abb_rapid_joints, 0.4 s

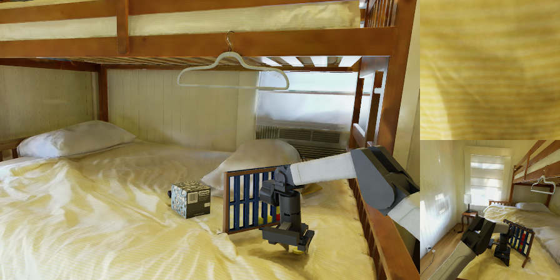R joints -11 150 127 -71 6 -113, 476 -148 5, -10 -9 -99, 97 22 -12, 53. Camera 106 600 482, 70 -69 -19, -70 -72 3
MoveAbsJ [-10.7,149.8,126.6,-71.4,5.9,-113.3], vmax, fine, tool0;
g_MoveTo 53.1;

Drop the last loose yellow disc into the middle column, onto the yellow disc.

MoveAbsJ [-10.7,150.0,126.8,-71.4,5.9,-113.3], vmax, fine, tool0;
g_MoveTo 52.5;
